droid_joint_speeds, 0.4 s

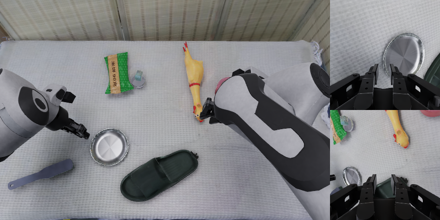R joints 13 -10 -10 -147 38 140 -56, 458 -159 206, 12 44 -89, -22 -86 -45, 28. L joints 5 13 3 -139 -32 136 8, 442 253 69, -12 -38 -92, -29 -87 40, 21. Camera 208 -28 863, 38 0 -92, 1 -100 1

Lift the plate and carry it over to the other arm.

[0.00, 0.00, 0.00, 0.00, 0.00, 0.00, 0.00, 0.67, -0.02, 0.21, -0.08, -0.01, -0.17, 0.21, 0.12, 0.75]
